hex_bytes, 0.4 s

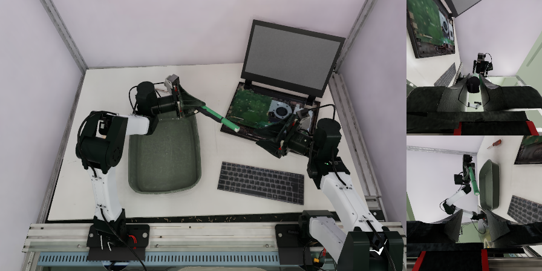R 151 738 433, -77 19 60, 21 98 -3, 62. L -31 768 579, 97 2 24, 1 -100 3, 22. Camera 958, -3 86 51, 100 3 0

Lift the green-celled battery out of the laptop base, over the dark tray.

8199538DE8EF5DE90320C800800800800800800FFF
